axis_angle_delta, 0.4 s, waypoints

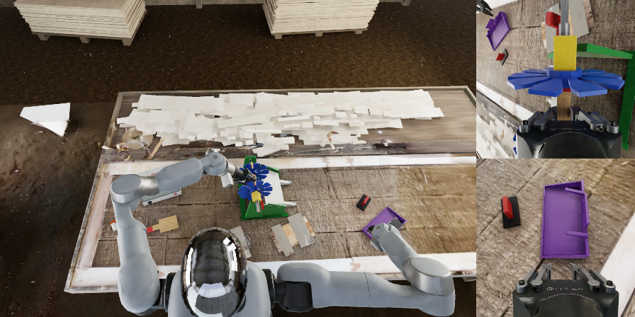R 274 -736 106, 28 -33 -90, -82 -57 -4, 32. L 525 -157 225, 10 -64 -76, -12 76 -64, 22. Camera -109 -34 1412, 54 -3 -84, -4 -100 2

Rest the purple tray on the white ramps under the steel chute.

right position: 0.5 -11.0 -0.3; rotation: -0.98 0.14 -0.15 5.9; gripper: 3.2
left position: 0.0 -0.1 0.1; rotation: -0.68 -0.69 0.25 0.2; gripper: 0.0
